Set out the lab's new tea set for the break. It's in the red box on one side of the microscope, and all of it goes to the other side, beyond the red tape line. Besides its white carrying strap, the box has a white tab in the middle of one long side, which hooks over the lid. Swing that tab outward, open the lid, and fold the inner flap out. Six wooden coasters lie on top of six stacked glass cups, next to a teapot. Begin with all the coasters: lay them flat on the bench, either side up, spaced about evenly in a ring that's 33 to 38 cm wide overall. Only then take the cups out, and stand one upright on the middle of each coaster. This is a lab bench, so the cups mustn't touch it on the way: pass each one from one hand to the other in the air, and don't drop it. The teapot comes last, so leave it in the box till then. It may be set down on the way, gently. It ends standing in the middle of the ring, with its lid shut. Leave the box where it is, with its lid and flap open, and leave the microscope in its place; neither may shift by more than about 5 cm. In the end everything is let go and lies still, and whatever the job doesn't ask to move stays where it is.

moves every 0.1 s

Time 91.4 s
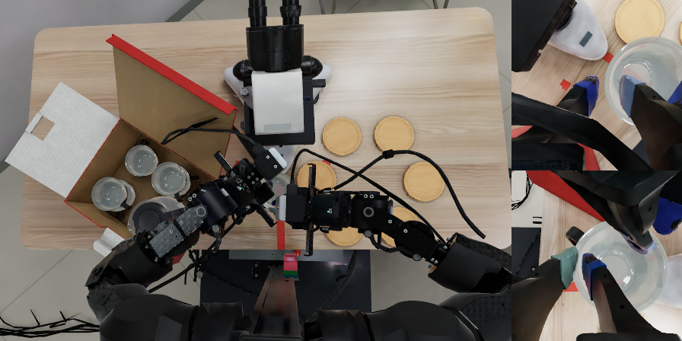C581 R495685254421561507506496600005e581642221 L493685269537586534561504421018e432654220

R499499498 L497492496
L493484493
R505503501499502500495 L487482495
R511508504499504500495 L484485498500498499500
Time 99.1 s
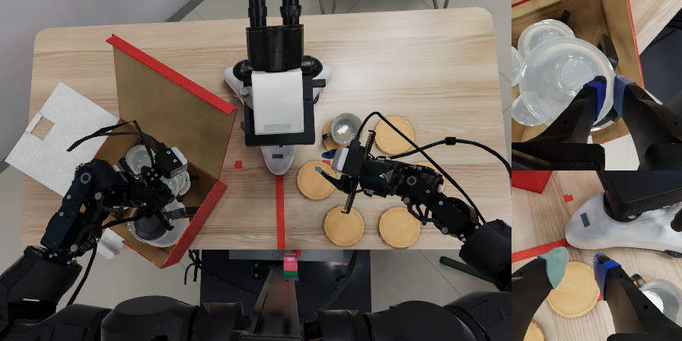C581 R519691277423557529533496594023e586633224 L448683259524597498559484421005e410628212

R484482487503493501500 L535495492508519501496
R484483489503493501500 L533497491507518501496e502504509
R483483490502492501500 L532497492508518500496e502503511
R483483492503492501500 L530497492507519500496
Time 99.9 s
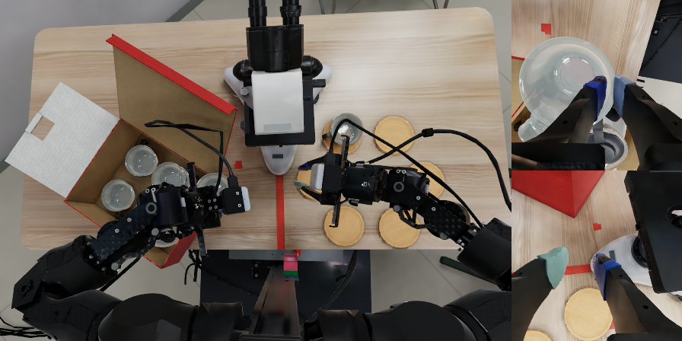C581 R507681269418555516514491599023e586632225 L472683253524597503512500401005e416637219

R483492494502493501500 L529505496505520497496
R484494495502493501500 L532507497504519497496
R487496495501494501500 L529508497504517498496
R491497498501496501500 L519505498502511498496e507502516
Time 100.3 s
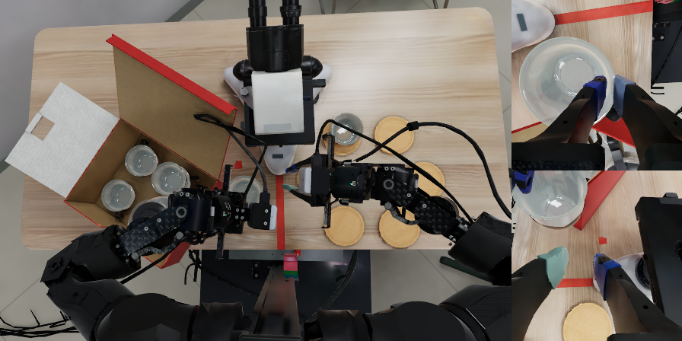C581 R502679267416553511506489599023e585633227 L484685251529596502486506401005e421643225

R494499498 L514504499502509499496e503495517
R495500498500498501500 L513504502503508500496
R496500499 L512505501502508500496
R496500499500498501500 L512503500501507499496
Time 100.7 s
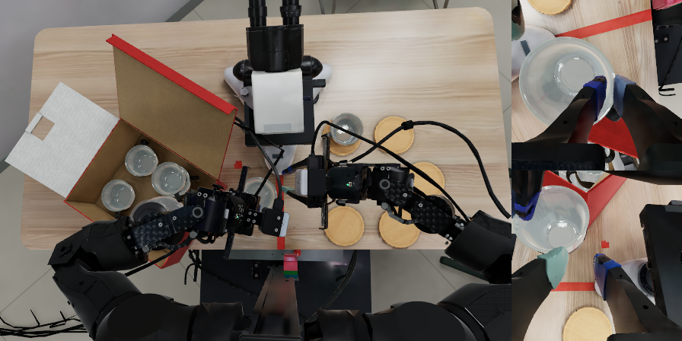C581 R500679266415553509504489599023e584634228 L489687251530595501476509403005e423643230

R497500500 L509503501501505500496e503495514
R498500500 L505501501501503500496e500491513
R497500499500498500500 L504501502502503500496
R496500499 L505502502502503500496
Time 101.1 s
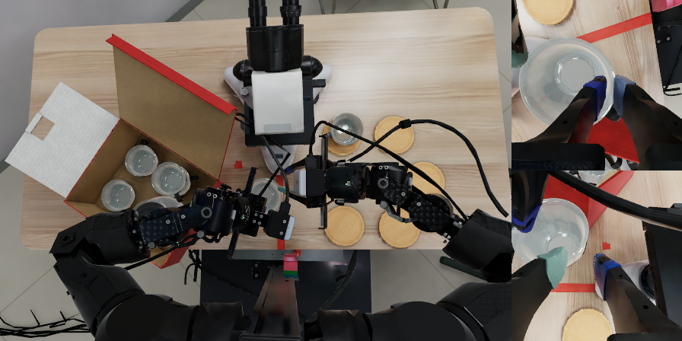C581 R499679266415552508502489599023e583635229 L492688251530595501470510405005e424642234

R495500499500498500500 L507502501501503500496
R496501499500498500500 L508502500500504500496
R497501499 L505501501
L502500501
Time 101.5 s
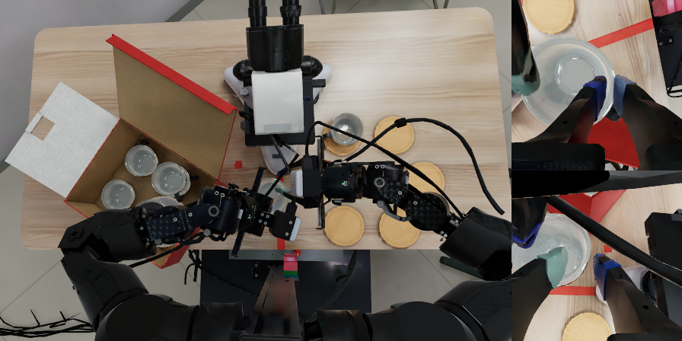C581 R498679266415552506500489599023e583635229 L494688251531595500467510406005e426643235

Le499496504
Le499496504
hold
hold
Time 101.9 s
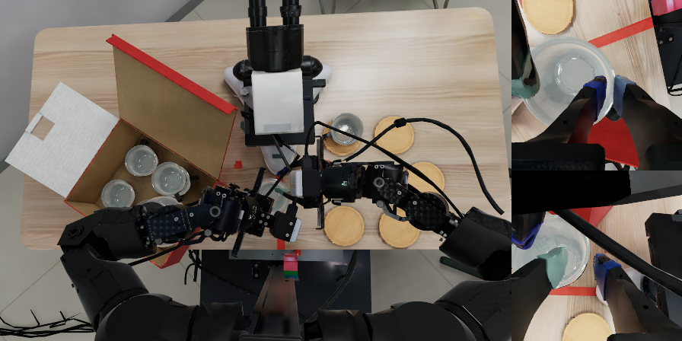C581 R498679266415552506500489599023e582636230 L494688251530595500466511407005e426642236

hold
R496504501
R493507501
R492507500
R495506501
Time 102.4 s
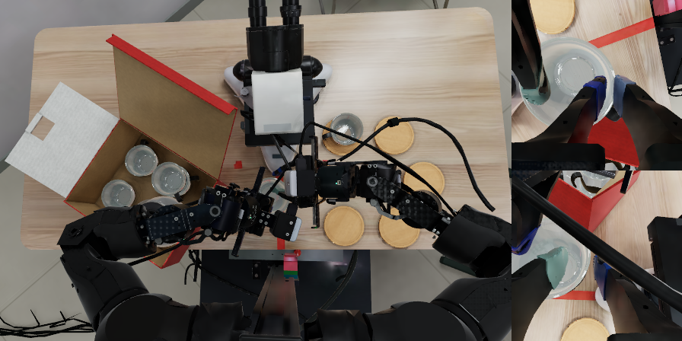C581 R496681266415552505499488599023e581637231 L494688251530595500466511407005e426642236

R496506501
R496507501
R496507501
R496507500
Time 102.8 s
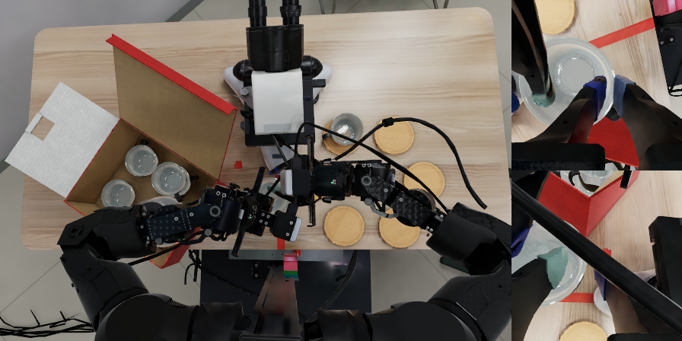C581 R494683267415553506499488599023e579639232 L494688251530595500466511407005e426642236

R498505500500500501476
R499502499500500501476
R501502500500501500488
R502503498500500499495
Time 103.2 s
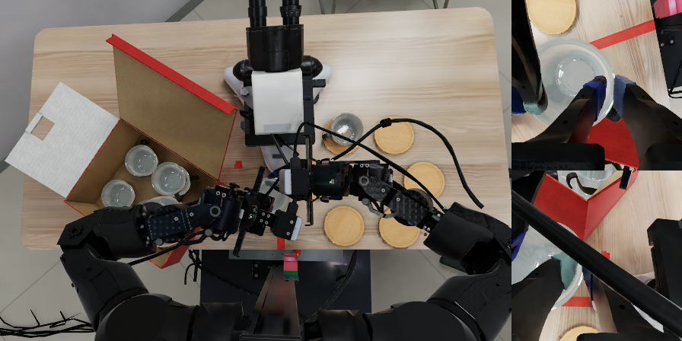C581 R493683267414551507500487599006e579639232 L495688251531595500467511406005e426642236

R502503498500500499495
R502503498500500499495
R501502498
R501502499
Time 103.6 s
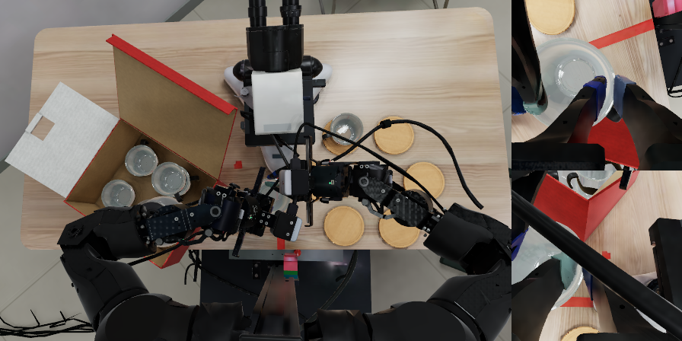C581 R493684267414551507500487599006e579639232 L495688251531595500467511406005e426642236

R501502500
hold
L500500500501500500514
L500500500501500500514
L500500500500500500510
R498494501
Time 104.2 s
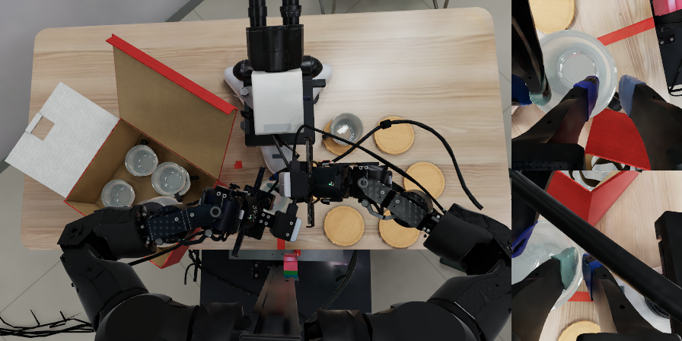C581 R494685266416553506499487599005e579640231 L494688251530595500466511407018e426642236

R498495501
R499497501
R499498501
L496491500
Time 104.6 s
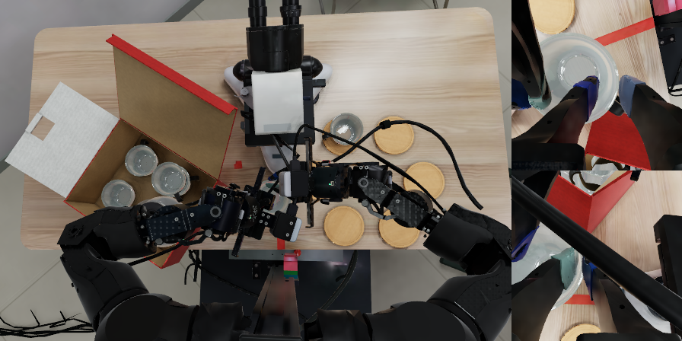C581 R494685266415552506499487599005e579640231 L494688251530595500466510407018e426641236

L492482501
R505503501500503499495 L484479504501497500500
R511507502500507499495 L480482505501495499500
R523511503500513499495 L477489507500491499500
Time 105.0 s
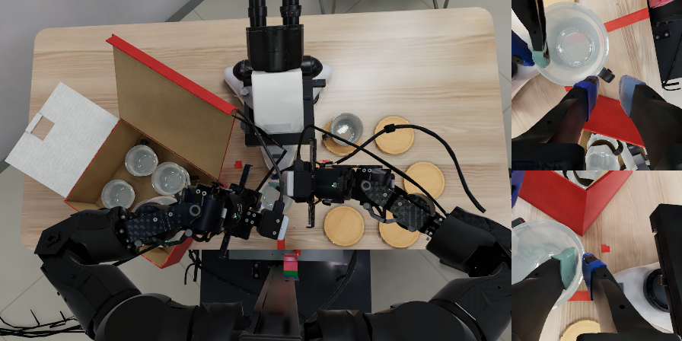C581 R496686267416552512506487599005e580639229 L488681252531595501471510405018e420636234

R532513504499516499495 L477495509500489498500
R537512506499517499495 L477501511500488498510
R536509509499517500495 L477504511499488498510
R524505506499511500495 L484504508499492499505e490486491
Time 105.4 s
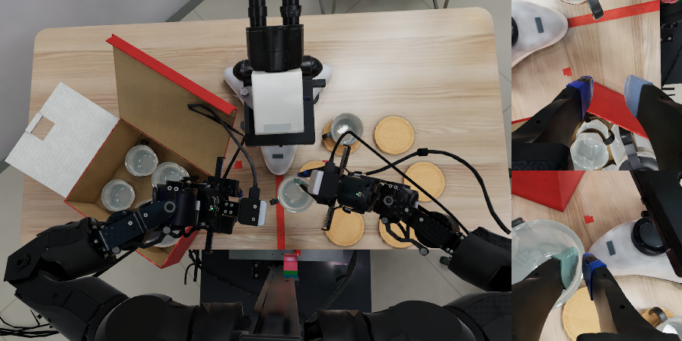C581 R509691270420553529528489595005e585635222 L480681255534594505486511402027e414630227

R525505507499511500495 L482507510499491500500
R532506510499515501495 L479508513499489498500
R529507508499512499495 L479508512499490499500
R528507507498511499495 L479509512498490499500
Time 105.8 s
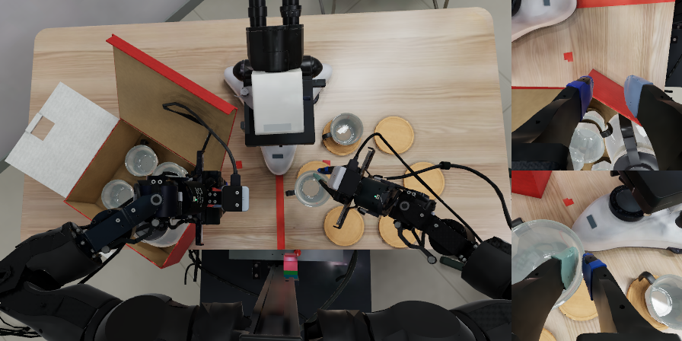C581 R519692272425553541543492590005e588632219 L474684259536593508498509400027e412626223

R531505509498514500495e504496488 L477511514498489498500
R529506508499512499495e503497489 L477510513499491500500
R529507508499512499495 L476511511498491499500
R533507510499514500495 L473512513497489497500
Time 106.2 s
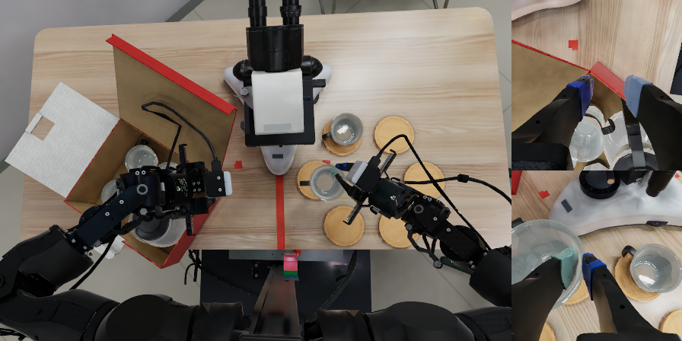C581 R529694276433553552558495581005e589631216 L466687264539591510511506401027e410624221

R529507509499512499495 L473511512498490499500
R530507508499512499495 L475510512499491499500
R533507510499514500495 L473510512499490498500
R530507508499512499495 L474510510499490500500
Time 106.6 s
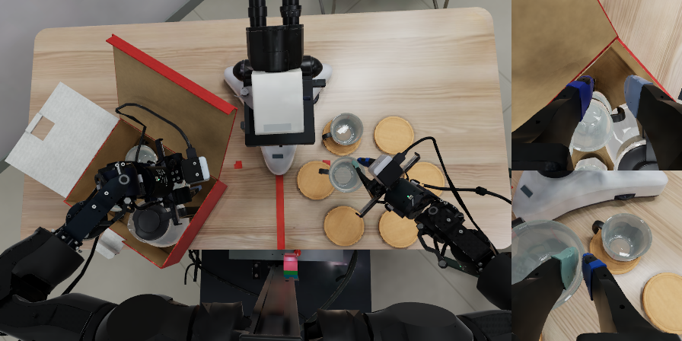C581 R541697280443554562572496569005e589630214 L456691269540591514525504403027e410623219

R530507508499512499495 L475508508499490499500
R532507510498514500495 L476508509500489498500
R530507509499511499495 L475507507500490500500
R529507509499511499495 L479507506500490500500
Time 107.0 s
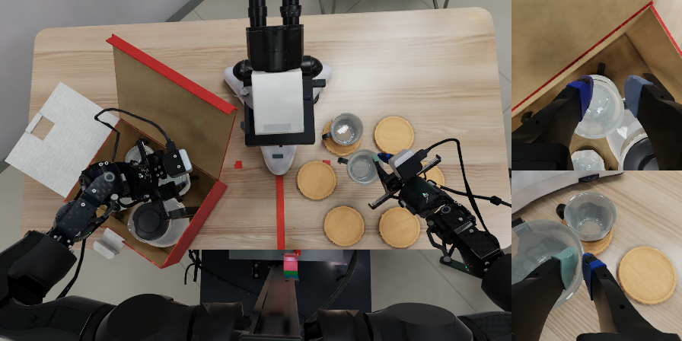C581 R552700283454555570583498556005e589630213 L449694272541590518536503407027e409622217

R533508510498514500495 L479506507501489499500
R528507508499512499495 L480505506501490500500
R528508509499512499495 L481505505501490500500
R529510510498513501495 L482505506502489499500
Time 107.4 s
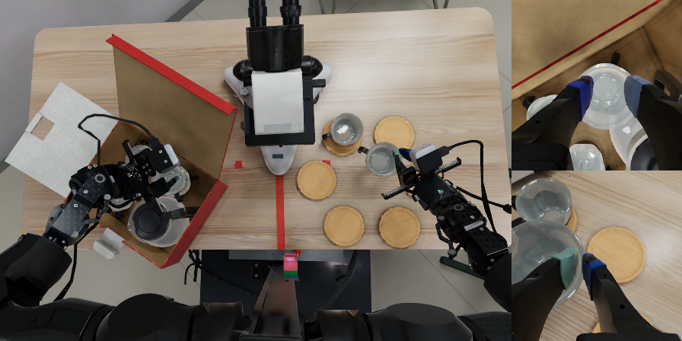C581 R565703286468557576592499540005e589631213 L442696274539589525548504413027e409622216

R527508509499511500495 L482505505501491499500
R523507507499509500495 L485504504500493500500
R518506507499509500495 L488503504500493500500
R517505508499508500495e495509498 L491503503501494499500
